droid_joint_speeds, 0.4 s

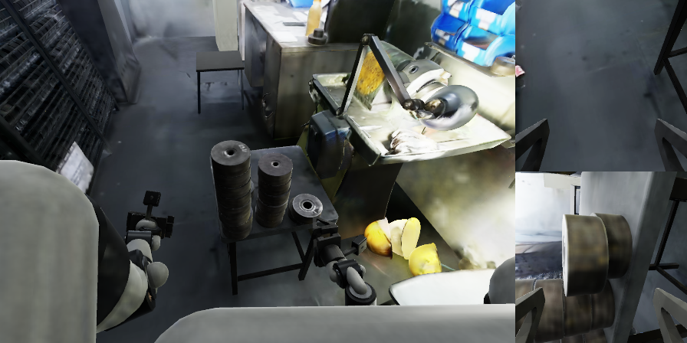R joints 29 15 -4 -100 85 4 -6, 494 -160 62, 95 16 -29, -26 -16 -95, 88. L joints -12 4 26 -41 -23 -1 -15, 577 361 -1, 75 10 -66, -2 -98 -18, 89. Torso joints 553. Base. Camera 64 58 723, 72 -5 -69, -3 -100 4

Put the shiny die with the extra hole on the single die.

[-0.13, 0.27, -0.31, 0.10, -1.72, -0.55, 0.10, 0.01, 0.00, 0.00, 0.00, 0.00, 0.00, 0.00, 0.00, 0.01, 0.000, 0.000, 0.000, 0.000]
